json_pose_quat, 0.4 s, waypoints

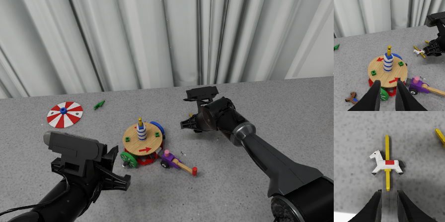R 461 -182 51, 47 5 -88, 11 -99 0, 15. L 272 62 233, 85 -32 -43, -35 -94 0, 14. Camera 2 -30 654, 66 -7 -75, -10 -99 0
{"right": {"position": [0.461, -0.182, 0.051], "rotation": [0.014, -0.968, -0.053, -0.246], "gripper": 0.015}, "left": {"position": [0.272, 0.062, 0.233], "rotation": [0.098, 0.831, -0.151, 0.527], "gripper": 0.014}}

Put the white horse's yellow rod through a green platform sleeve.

{"right": {"position": [0.479, -0.179, 0.016], "gripper": 0.014}, "left": {"rotation": [0.099, 0.831, -0.151, 0.527], "gripper": 0.013}}
